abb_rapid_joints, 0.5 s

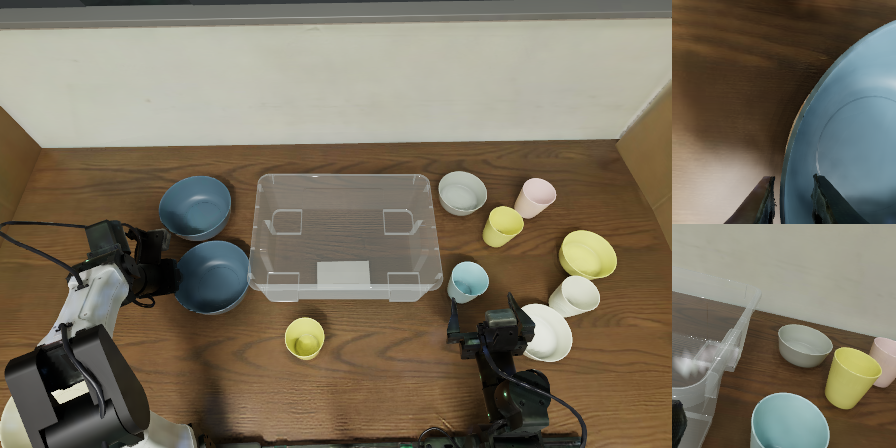R joints 0 0 1 -4 0 -14, 245 -255 182, 100 -1 -8, 1 -97 23, 93. L joints 23 98 62 -36 17 16, 349 350 70, 38 -15 -91, 5 -98 18, 20. Camera 21 20 883, 49 -2 -87, -3 -100 1
T_ROB_R: MoveAbsJ [-0.1,0.0,0.7,-4.5,-0.3,-14.1], vmax, fine, tool0;
T_ROB_R: g_MoveTo 93.2;
T_ROB_L: MoveAbsJ [22.7,98.1,61.7,-35.5,17.2,16.0], vmax, fine, tool0;
T_ROB_L: g_MoveTo 19.7;

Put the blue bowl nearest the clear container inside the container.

T_ROB_L: MoveAbsJ [22.7,98.1,61.4,-35.4,16.9,16.0], vmax, fine, tool0;
T_ROB_L: g_MoveTo 0.0;
